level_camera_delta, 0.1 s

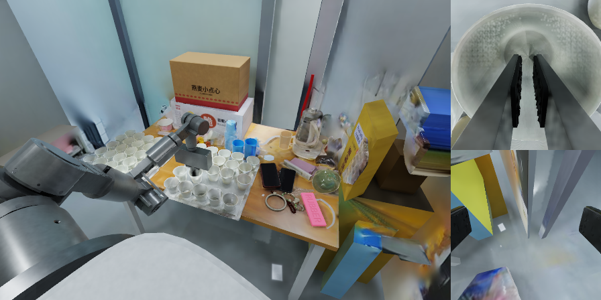R 722 790 148, 46 68 57, 77 1 -64, 94. L -148 726 733, 0 100 0, 92 0 -39, 9. Base. Head 40 37. Camera 758, -1 61 79, 100 1 0

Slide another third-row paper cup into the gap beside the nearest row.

R500500500500500500500 L495501488500500500499 B500500500
